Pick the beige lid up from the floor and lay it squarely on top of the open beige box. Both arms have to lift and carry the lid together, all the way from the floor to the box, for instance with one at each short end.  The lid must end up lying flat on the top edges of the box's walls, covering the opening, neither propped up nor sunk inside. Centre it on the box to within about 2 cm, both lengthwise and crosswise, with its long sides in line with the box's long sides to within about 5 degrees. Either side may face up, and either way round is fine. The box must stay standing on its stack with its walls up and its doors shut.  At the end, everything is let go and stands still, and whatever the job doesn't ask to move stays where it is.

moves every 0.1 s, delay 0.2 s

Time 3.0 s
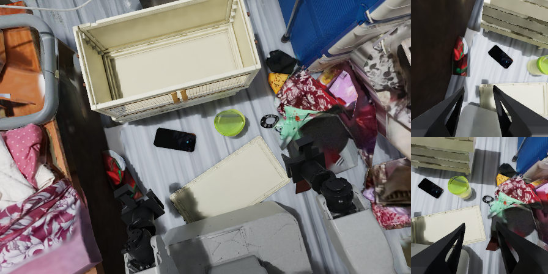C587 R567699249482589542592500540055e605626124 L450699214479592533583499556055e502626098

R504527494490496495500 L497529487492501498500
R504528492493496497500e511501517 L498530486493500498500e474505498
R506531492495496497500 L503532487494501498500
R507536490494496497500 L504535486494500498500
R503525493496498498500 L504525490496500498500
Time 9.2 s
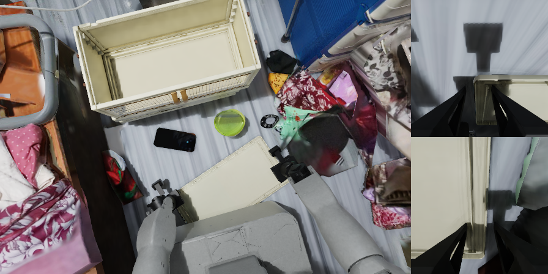C587 R578769234493599509582501557051e597632161 L464770195508599488582500558050e466634130

R501499500500500500460 L500500500500500500460
R500499500500500500460 L500499500500500500460
R501499500500500500464 L500499500500500500464
R502500500500500499474 L499500498499500501473
R502500499500500499474 L499500499500500501473
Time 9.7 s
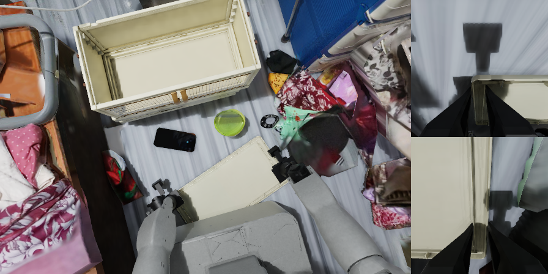C587 R576769234492599510582501557027e597632161 L464770195509599489582499558027e466634130

R501500499500500500474 L500500499500500500473
hold
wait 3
R500499499500502500490 L496498505500502500490
R498498498500503500490 L493497510
R492498494500506500490 L485497520500506500490
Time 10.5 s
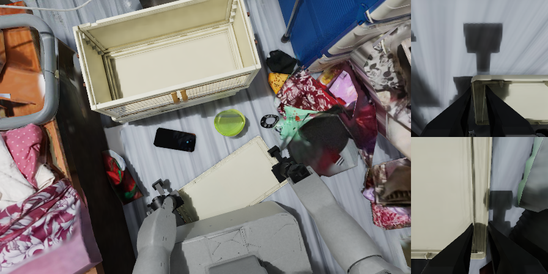C587 R576769234492599510582501557027e596632160 L464770195509599488582500557027e465633132

R489498494500508500490 L479497531501508500490
R487499494500509500490 L473496538500509501490
R485500493500509500490 L472497538500509501490
R487500494500507500490 L479497531500507501490
R487500496500506500490 L483497528501506501490
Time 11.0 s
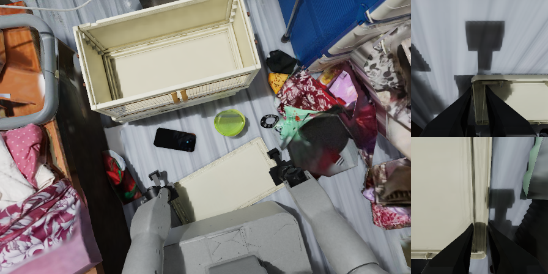C587 R572768230494599511589501546027e593633155 L457769206507599487589499546027e461631144

R489502495500506500490 L486500525500506500490
R491503494499505500490 L488502520500505500490
R493503496499504501490 L489499520500504501490
R496501499500502501516 L496499514501502501515
R498501499500501500516 L498499510502500501515
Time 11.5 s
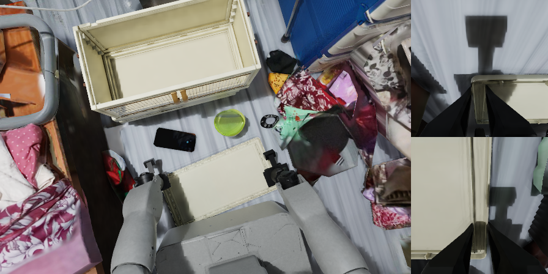C587 R568768228495599511593500538027e588633153 L450770215507599485593499538027e460627161

R499500500500500500514 L499499505502500501514
R498500500 L502500500
R498500500 L503501498e500500501
R498500500 L503501499
R498500500 L503501499
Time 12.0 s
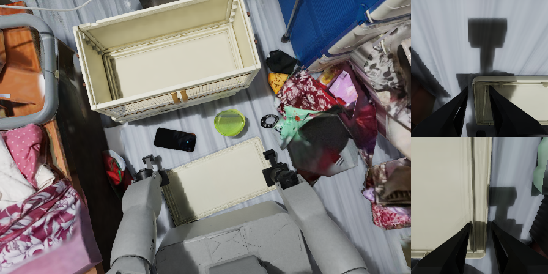C587 R568768229495599512593500537041e588633153 L448769218505599487593500537041e460626163

R498495502500500500507 L503495497501500500506
R498489503500500501507 L504489498502500501506
R496489509502500501500 L508490486507500502500e480517432
R496492514504500501500 L503496470510500504500
R495496515504500502500 L502502462512500505500e486511427
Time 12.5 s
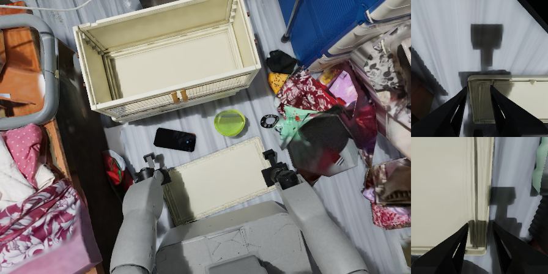C587 R567766230494599512593501537047e588633152 L452765221504600493593499538046e458629153

R494499516504501502500 L504504463511500505500e493507437
R494499516504501501500 L506503470510500504500e497504451
R495502513503500501500 L505503480508500504500
R495504508 L502503488506500503500
R496505506501500501500 L502502496505500502500
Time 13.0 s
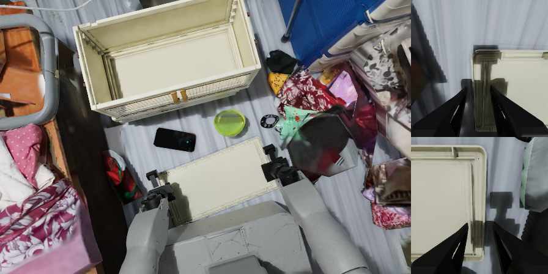C587 R566765237493598518593500537047e588633154 L454767205496599510593500538046e454632128

R495503506 L500502497504500502500
R495502505 L498501496503500502500
R496503504501500501500 L499503494
R497504503 L500505493502501501500
R498505501 L499505497
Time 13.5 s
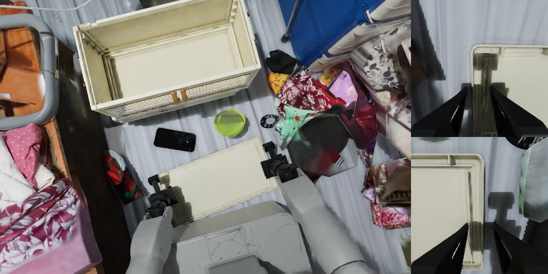C587 R566767239493598520593500536047e586634158 L455768205493598517592500538046e455633124

R497504501 L498505497
R496502501501500501460 L498503498499500500460
R496500501501500501460 L499501500500500500460
R500500501501500499467 L498499502500500501468
R500500501500500500474 L497499501500500501473
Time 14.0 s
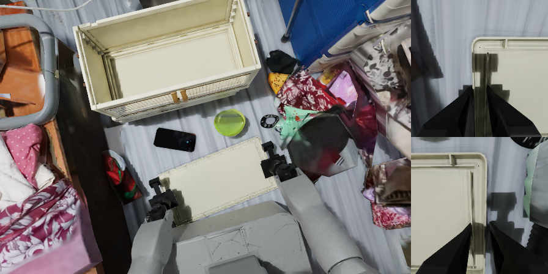C587 R564768239491598520593501537027e585634159 L456769203494598518593499537027e456633123

R500500501500500500474 L496500501500500501473
R500500500500500500474 L496500501500500501473
L497499501
L498500501
L498500501
hold
L498500500
hold
R501498501500501500490 L498498506500501501490
R501496502500503500490 L497496512500502501490
R501496501500503500490 L496495516500503500490
R500496502500503500490 L496495517501503500490
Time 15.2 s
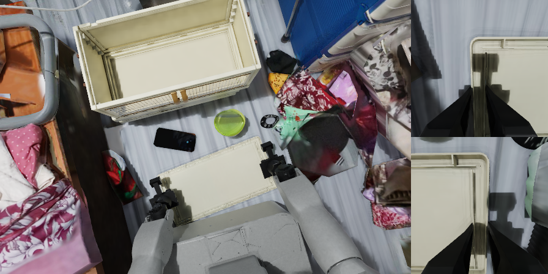C587 R564768239491598520594501535027e585634159 L455769206493598518594500535027e455633125

R500497501 L497497512
R500498499500502500490 L498497509500502499490
R501499498 L498498508
R501500498 L498498506
R501499500500501499490 L498498506500501499490
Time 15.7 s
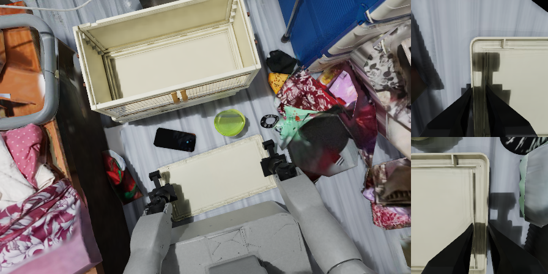C587 R564767240492597521595501531027e584634158 L454767211494598518595500532027e455632128

R501498501 L499498507
R500498501500502500490 L498498509500501499490
L499498506
L500499503
hold
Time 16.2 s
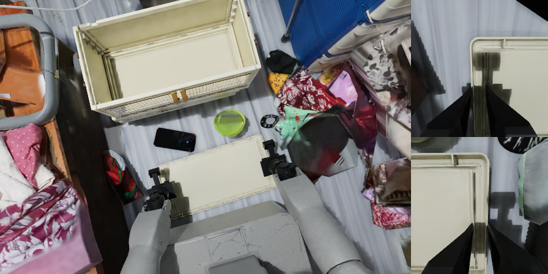C587 R564766241493598521596501529027e584634157 L453767213494598518595500530027e454632130

hold
hold
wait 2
L501499502501500500490e503501499
L502497507e511502499
L503497508502501500490e522503499
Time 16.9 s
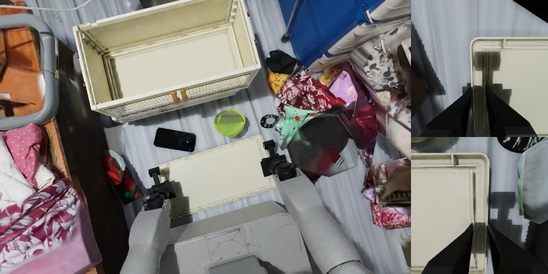C587 R564766240493598521596501529027e584634157 L453767213494598518595500530027e456633131

R502500499 L504499504e530504498
R504501499 L506502497500499500490e532504498
R504501498 L507505491e528503498
R503502497 L506504490498499500490e520501498
L504502495e509501499
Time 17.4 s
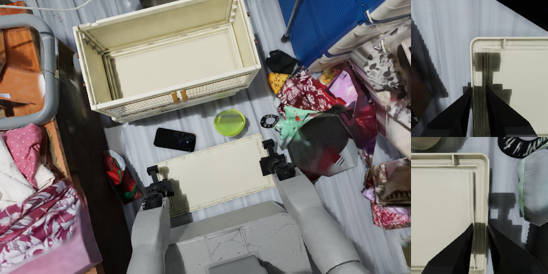C587 R564766241492597521596501529027e584634157 L453767214494598518596500530027e465634131

L502501498
R498499502
R498499502
R499499502
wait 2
R499489500 L500490500501500500490
R498479500 L500479500
R498467500502499500490 L500465501503500499490
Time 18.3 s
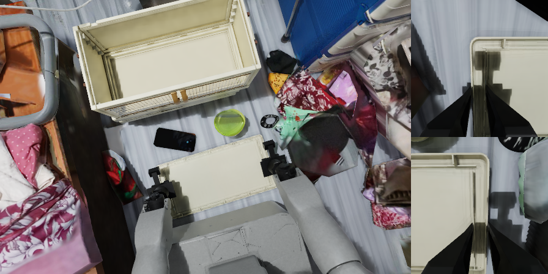C587 R564763241493598521596501529027e586634153 L453764214494598518595501530027e468634126

R499460498502500500490 L500459498503500499490
R500452499504500501490 L500452498505500500490
R499449499505500502490 L501447500506501500490
R499447502507500503490 L500444504508501501490
R498447504508500503490 L499445505509501501490
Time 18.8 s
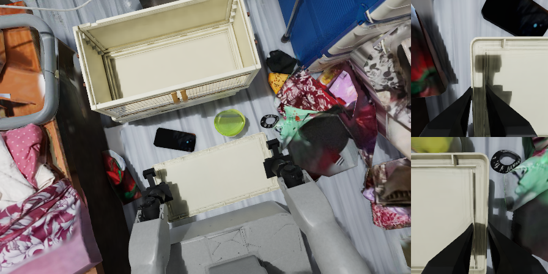C587 R563741242491596528596501529027e591632139 L452741215491596525595501530027e468633110

R495448507510500503490 L497446508510501501490
R494448510511500504490 L495446511511501502490e486493472
R492450514511500504490 L494447515512501502490e483493478
R491450517511500504490 L489446519512501503490
R489450519511500504490 L489447522512501502490
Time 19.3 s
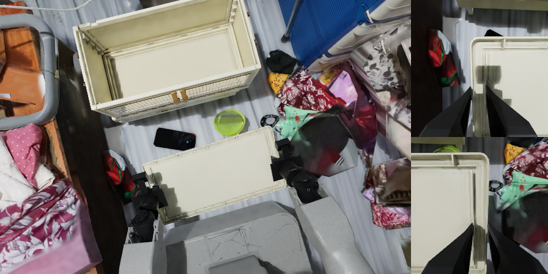C587 R561718247487590543596500529027e596629128 L450717220487591540595500530027e466630098

R489450520511501503490 L489446524512502502490
R488450521510501503490 L488447524511502502490e481497496
R488451520509501503490e503499500 L487447524510502502490
R488450521508501503490e503501504 L487447524508502502490
R489448522507501502490 L488446526507502501490
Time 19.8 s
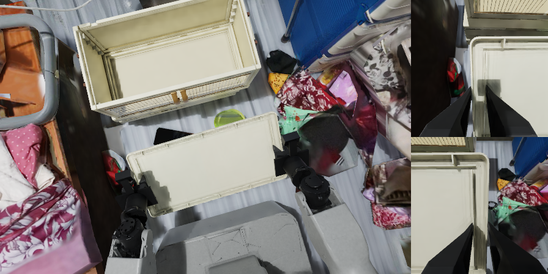C587 R554692257482579558596501528027e596628125 L443690231483581556596500529027e460629095

R489447525506500502490 L488446527506501501490
R487447526505500502490 L487446529506501501490e476500517
R486450529504501501490 L485447533504502501490e471501526
R484451532503501501490 L482448537504502501490
R482456538501501501490e490509543 L480452543502502500490
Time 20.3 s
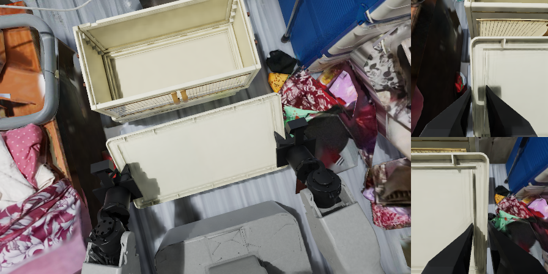C587 R550671267482575564596500527027e596630131 L438669242483577561596500528027e452629101

R483459543500500500490e537502570 L483458546500501499490e450493549
R486467542499500500490 L485467546499501499490e433483549
R488472542498499499490e561487586 L483472544499502499490e433478548
R487474544496499499490e552483589 L481476542498502499490e442477548
R490479535497499499490e541483572 L485481531e457480534
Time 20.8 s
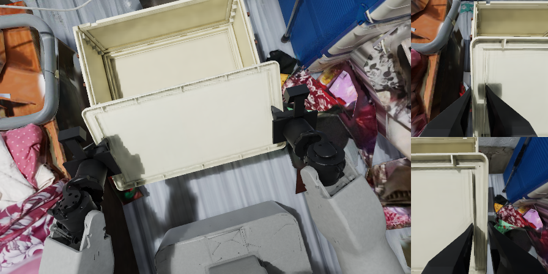C587 R544656281484576563597501524027e600631152 L431653259483578560596500526027e435626119

R492479538497499498490e527484569 L486482533499501499490e467482537
R492480541496499498490e516483567 L486484536498501498490
R490482542496500498490e508482565 L487484539496501498490
R493486530e509484547 L490486526e472478531
R493487532497500499490e503484545 L488487528498500499490e475477532
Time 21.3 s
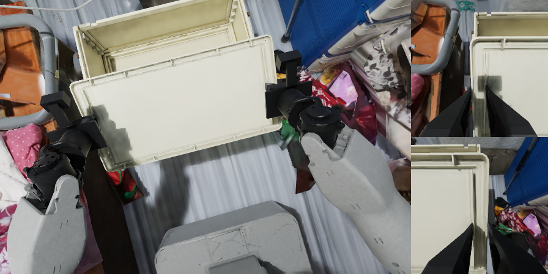C587 R537650297485581557597501525027e611624181 L425648275485583554597500526027e417617138

R492487536496500499490 L486489534497501498490
R491489540494500498490 L487490540495501498490
R494488527497500499490e504479540 L492489528497501499490e480474533
R495489529497500499490e502478540 L492489530497501498490e482472535
R494492535495500499490 L489493534495501498490
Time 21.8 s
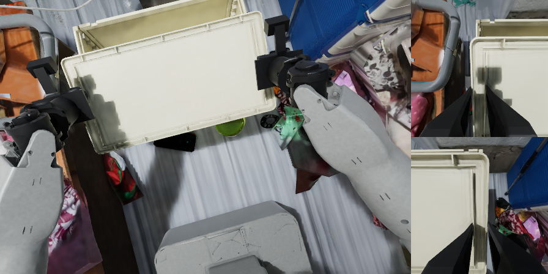C587 R533648309487586550597501525027e609616202 L421646287487587548597500526027e409607155

R490493540493500498490 L486496539492501497490
R493491527496500499490e498473539 L490492529495501498490e487467536
R495493530495500499490e496470541 L491494533494501497490e490462543
R496496537492501498490 L491499538491501496490e496457552
R493500540490500496490 L488503542489500496490e500447562
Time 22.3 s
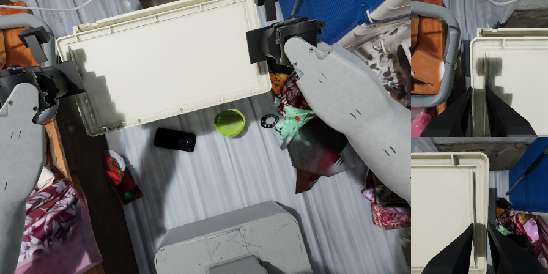C587 R530649320488590541597501525027e607607218 L417647298489591540597501525027e405596170

R493496530494500498490e487465540 L489499534492501497490e499452550
R495499529494501498490e487464537 L490502534491501497490e504449554
R498502529494501498490e485465535 L492505534491501497490e510449556
R498503526494501498490e483468530 L494507531491501497490e515451555
R500500522496501498490 L494504527493501497490e516457548
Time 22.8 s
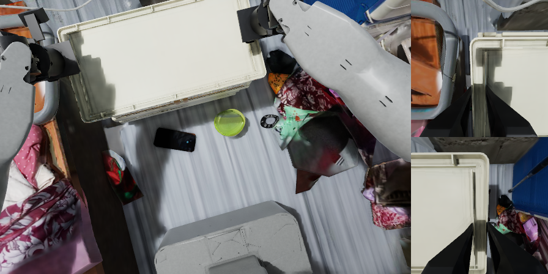C587 R526655330492596526597502526027e601594234 L414654307492596527597501526027e405580187

R500498517 L494502523495500497490e516466539
R499500511500501500490 L494500518496500498490e515475530
R499505506e498484511 L498499512
R499504505499500500490e500481513 L503501508
R502500507 L504506504499501497490
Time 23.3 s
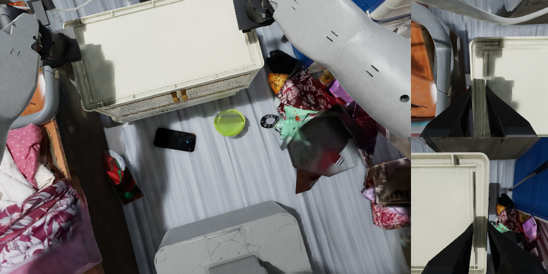C587 R525658334492597522597502524027e596587240 L412656314493598520597502525027e410571199

R502499507 L504508503e507496508
R501505503499500500490 L503504503
R501504501e500485509 L503501502
Re502485509 L503501501
R501493506 L505500501
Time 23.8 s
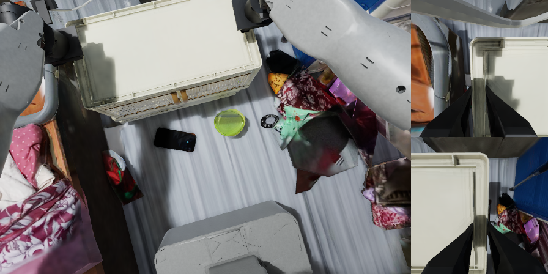C587 R524661335493598520597502524027e596583243 L412660314493598518597502525027e413570202

R503493506 L504498502
R501497502 L503499501
R501497501 L504499500
R501498501 L503500500
R502499502 L502500500
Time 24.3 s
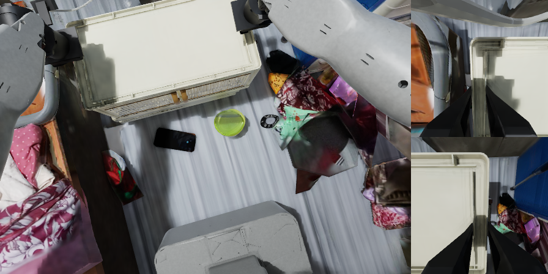C587 R525661335494598521597501525027e596580245 L412660314494598519597501525027e413570202

R501499501 L502499500
hold
hold
hold
hold
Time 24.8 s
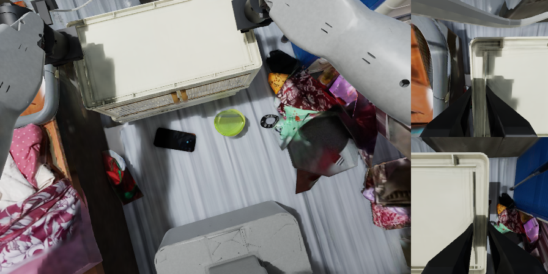C587 R525660336494598521597501525027e596579245 L413660314495598519597500524027e413570202

R502502500 L503502500
R504503500 L505503500
R504504500 L504505500
R503505500e502487507 L503506500
R501506499e501484508 L501507499
R500500503 L502507499
R500501502 L501506500
R500505500 L500506499
